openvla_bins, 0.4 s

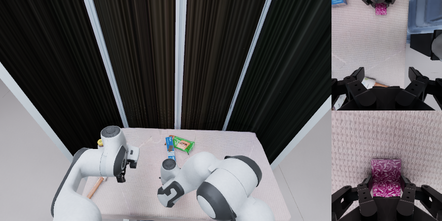R 16 496 1097, 0 71 71, -2 71 -71, 53. L -203 308 881, 0 70 71, -5 71 -70, 85. Camera 1151, -2 -70 -72

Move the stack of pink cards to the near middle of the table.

128 128 128 128 128 128 158 128 128 128 128 128 128 255
